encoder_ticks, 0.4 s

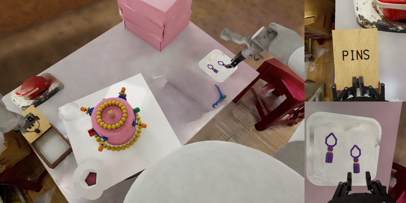R joints 79 69 -113 -56 60 30 33, 452 -587 54, 30 -2 -95, 37 -92 14, 29. L joints -75 42 93 -58 -135 41 48, 576 362 84, 29 10 -95, 34 -94 1, 5. Camera 108 37 897, 37 -19 -91, -47 -89 0
2950,2829,763,1406,2734,2394,2426,29,1191,2530,3103,1384,512,2514,2590,5

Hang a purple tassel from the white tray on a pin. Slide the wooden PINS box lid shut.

2887,2766,762,1489,2767,2349,2419,26,1249,2502,3052,1433,575,2519,2562,4
